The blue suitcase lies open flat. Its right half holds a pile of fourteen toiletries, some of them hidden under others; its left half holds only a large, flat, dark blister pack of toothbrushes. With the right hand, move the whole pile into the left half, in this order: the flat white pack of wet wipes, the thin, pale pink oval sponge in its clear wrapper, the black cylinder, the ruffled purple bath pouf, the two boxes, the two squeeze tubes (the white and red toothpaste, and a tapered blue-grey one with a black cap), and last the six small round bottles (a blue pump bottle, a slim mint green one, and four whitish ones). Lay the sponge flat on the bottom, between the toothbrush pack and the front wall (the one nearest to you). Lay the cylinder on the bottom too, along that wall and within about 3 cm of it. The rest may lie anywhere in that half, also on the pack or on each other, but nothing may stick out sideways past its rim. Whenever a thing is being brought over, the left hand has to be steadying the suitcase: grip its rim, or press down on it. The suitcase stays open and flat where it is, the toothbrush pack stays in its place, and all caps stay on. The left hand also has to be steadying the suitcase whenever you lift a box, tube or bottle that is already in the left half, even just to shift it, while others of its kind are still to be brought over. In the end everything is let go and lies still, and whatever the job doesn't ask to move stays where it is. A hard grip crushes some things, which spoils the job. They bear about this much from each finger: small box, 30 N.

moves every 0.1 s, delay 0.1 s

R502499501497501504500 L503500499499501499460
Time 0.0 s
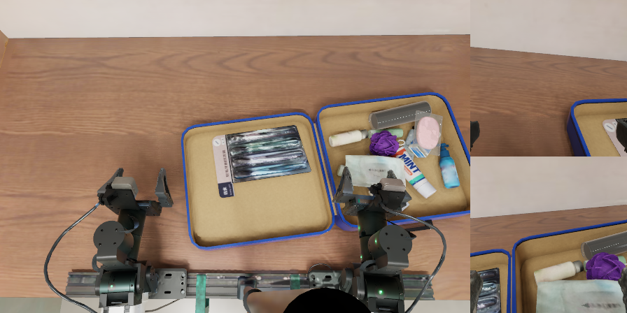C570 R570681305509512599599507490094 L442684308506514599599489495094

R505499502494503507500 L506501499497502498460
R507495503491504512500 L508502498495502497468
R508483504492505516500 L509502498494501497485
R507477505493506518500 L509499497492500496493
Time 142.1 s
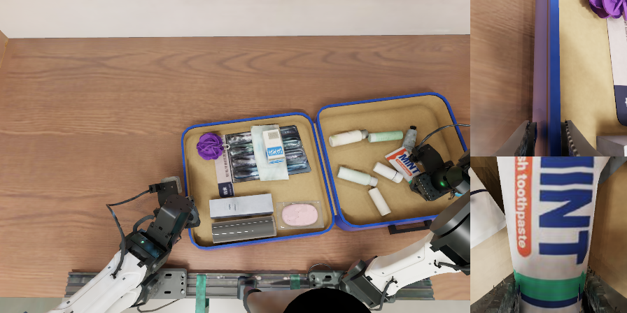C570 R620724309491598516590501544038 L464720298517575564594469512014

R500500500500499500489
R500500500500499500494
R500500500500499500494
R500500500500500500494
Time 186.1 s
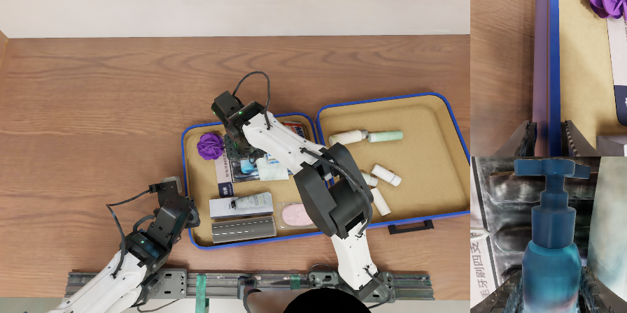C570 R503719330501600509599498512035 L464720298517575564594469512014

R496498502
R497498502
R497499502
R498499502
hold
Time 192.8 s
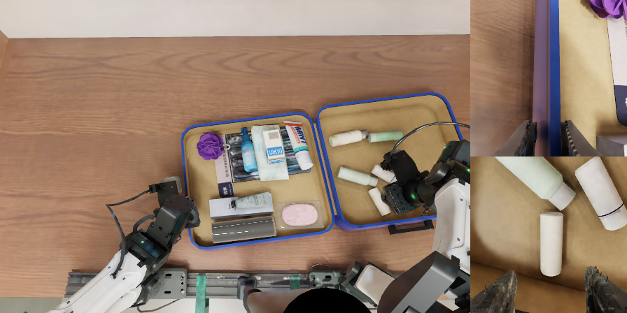C570 R591704297491598518592501538046 L464720298517575564594469512014

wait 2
R499511497499500500500
R497524493498500501500
R497532494
R499532496
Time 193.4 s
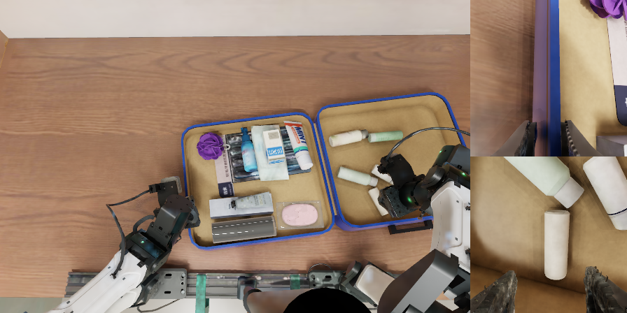C570 R590709295491598517592501538046 L464720298517575564594469512014

R499528498497500502500
R500524500498500501500
R502520503
R502518503
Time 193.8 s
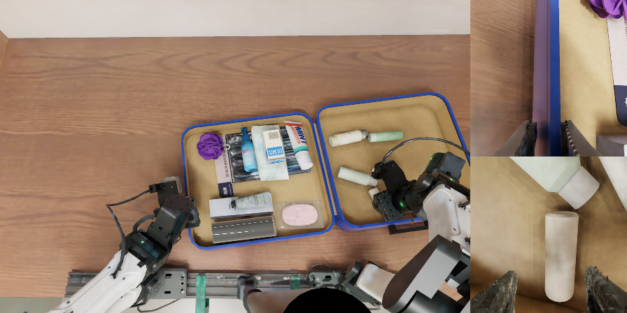C570 R591717295491598517592502538046 L464720298517575564594469512014

R501513501
R500511501500500500500
R501511502
R501512502
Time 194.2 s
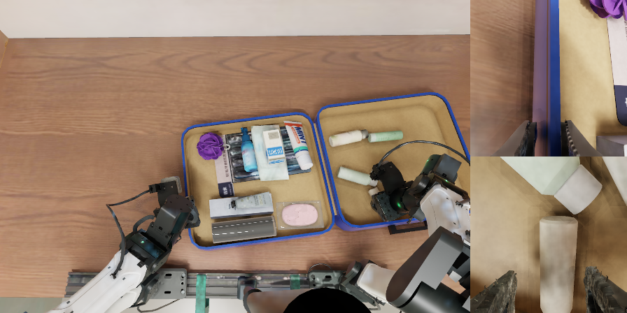C570 R591720296492598518592501538046 L464720298517575564594469512014

R501510501
R501509502500500500500
R502509504
R502508503
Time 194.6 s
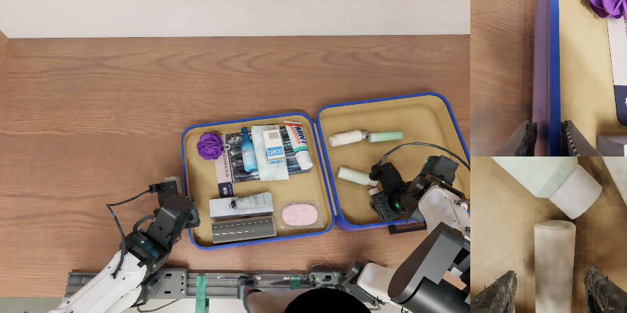C570 R592722296492598519592500538046 L464720298517575564594469512014

R501507501
R500505501
R500504501
R500504501
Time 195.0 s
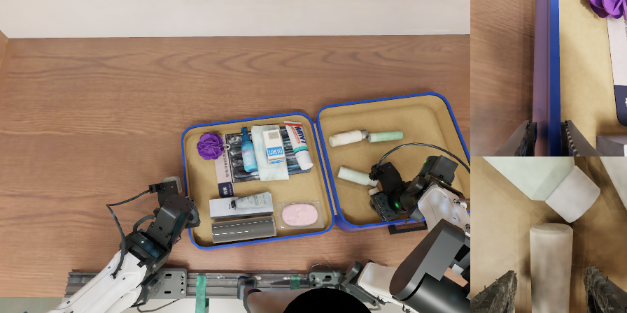C570 R592723297492598519592500538046 L464720298517575564594469512014

R500504501500500500494
R500503500500500500494
R500502500500500500489
R500501500500500500489
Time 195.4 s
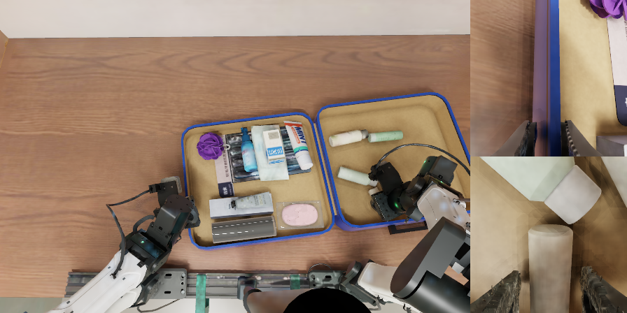C570 R592724297492598519592500538036 L464720298517575564594469512014

R500501500500500500489
R500500500500500500489
R500500500500500500489
R500500500500500500489
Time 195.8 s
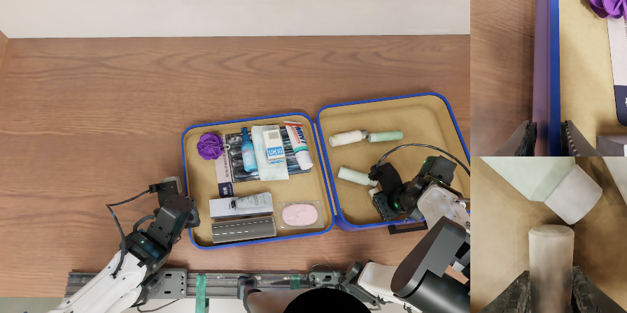C570 R592724297492598519592500538025 L464720298517575564594469512014

R500500500500500500494
R500500500500500500494
R500500500500500500494
R500500500500500500504
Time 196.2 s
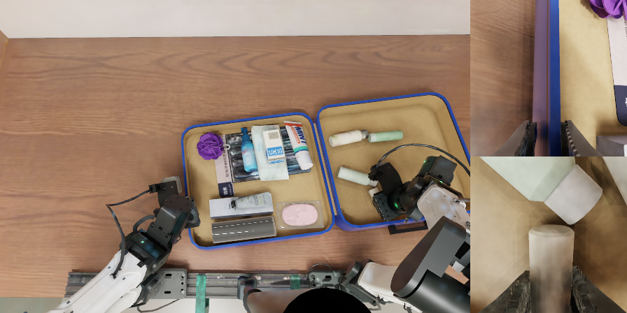C570 R592724297492598518592500538025 L464720298517575564594469512014

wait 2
R502493504502500499500
R504486507503500498500
R506473510505500497500
R509460514506500496500
R513443521510500494500
R515431525511500493500
R497442519508502495500
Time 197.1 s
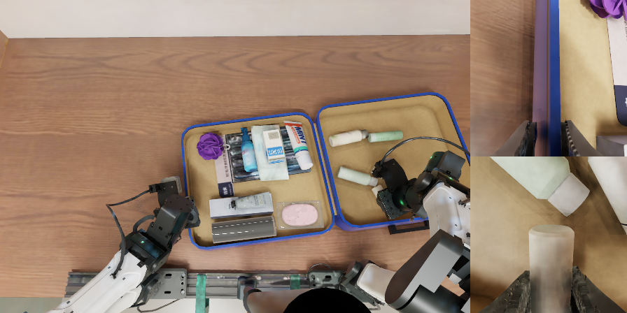C570 R592712297492598519592500538025 L464720298517575564594469512014

R481456514505503498500
R468468507502505501500
R477475507501507501500
R477478510502509500500
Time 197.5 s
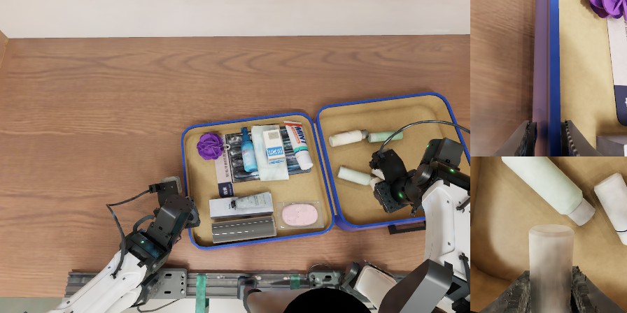C570 R583704298490598519592502538025 L464720298517575564594469512014

R472482509501510499500
R464483507500511499500
R477485506501511499500
R478487508502512498500
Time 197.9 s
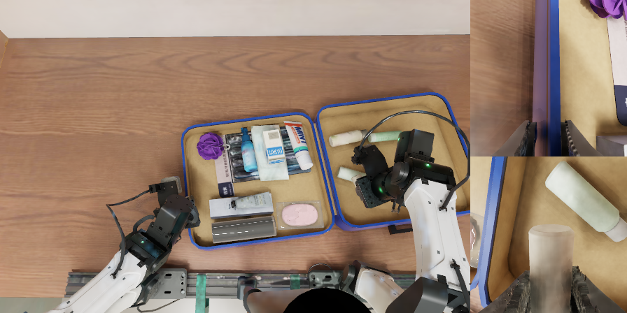C570 R571702299488598516594505534025 L464720298517575564594469512014

R474488510502512497500
R466488512503512496500
R466491514503514496500
R466493516504516496500
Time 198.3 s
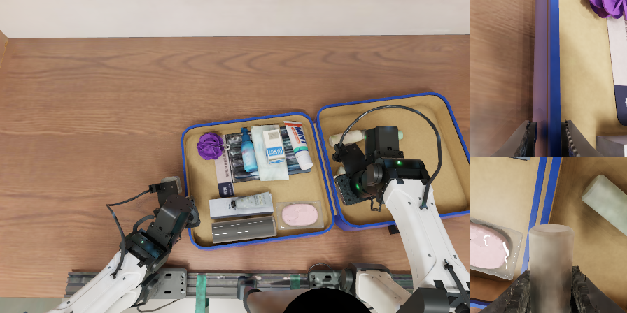C570 R559702300490598514595505530025 L464720298517575564594469512014

R466496516503516497500
R472506515502516496500
R477515514502515495500
R484518510502513495500
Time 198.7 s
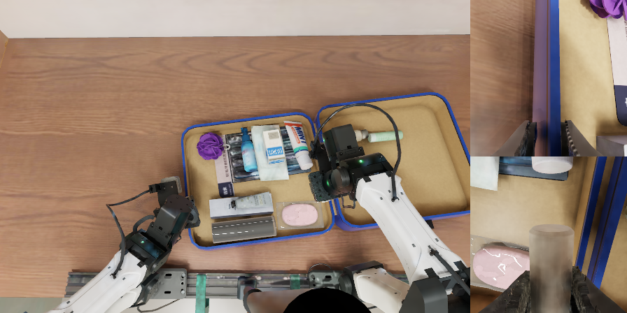C570 R547707303493599514598504521025 L464720298517575564594469512014

R494523506502510495500
R502525503502508495500
R506523501501505495500
R505519502501503496500
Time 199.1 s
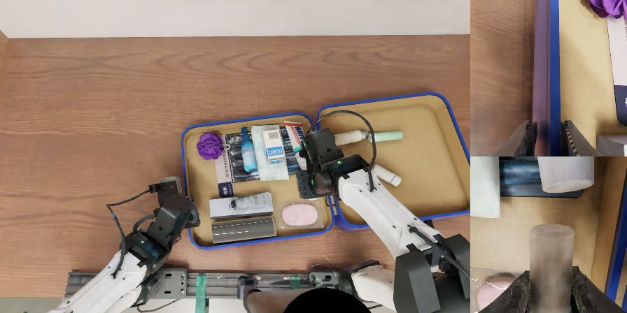C570 R544715305495599515599502514025 L464720298517575564594469512014

R504515504502502497500
R503512504503502497500
R504507502502502497500
R504506503502502497500
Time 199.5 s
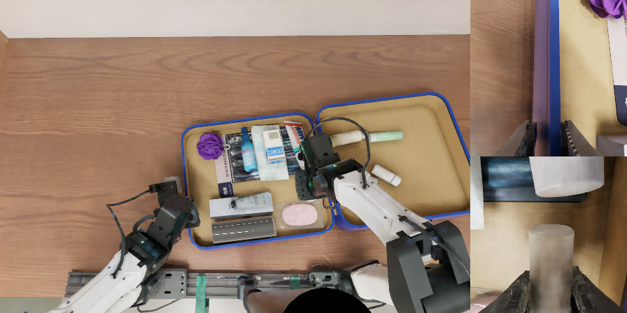C570 R544720305495599517599502513025 L464720298517575564594469512014

R503506504502501497500
R503507503502501497500
R503505502502501497500
R503504504502501497500
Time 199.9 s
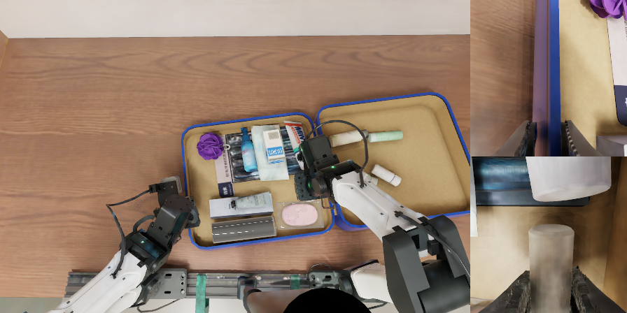C570 R544722306495598518599503513025 L464720298517575564594469512014

R502505506503501497500
R502503505503501497500
R504501502502501497500
R503499502502501497500
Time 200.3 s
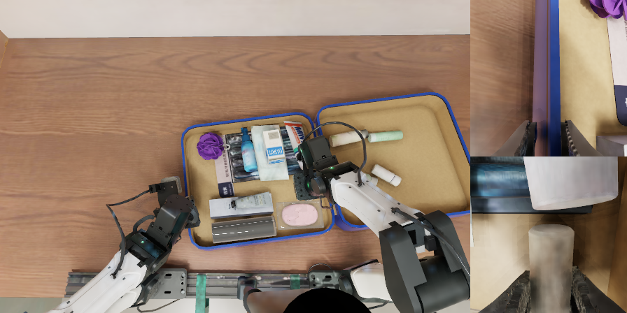C570 R544724307495598519599503513025 L464720298517575564594469512014

R503499503502501497500
R503499503502501497500
R503499502502501497500
R502499502501501497500
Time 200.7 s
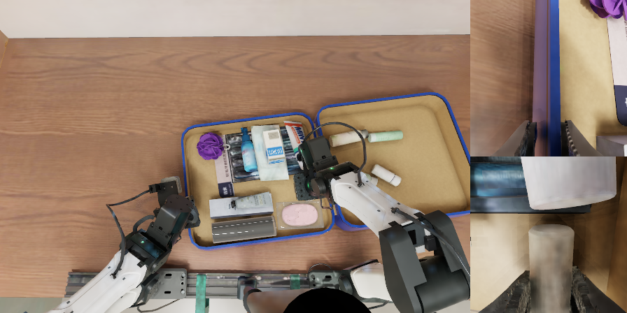C570 R544724307496598519599502513025 L464720298517575564594469512014

R502499501
R501499501
hold
hold
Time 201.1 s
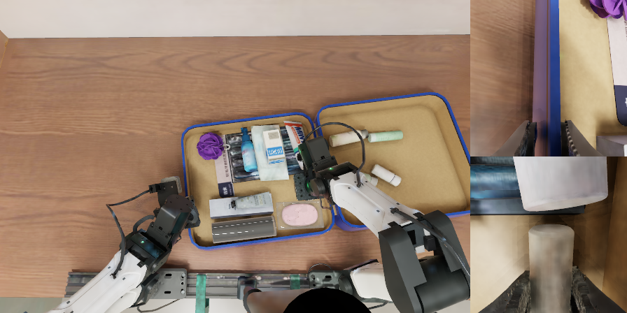C570 R545724307498598520599500512025 L464720298517575564594469512014

hold
hold
R499499501500500500514
R499499501500500500510
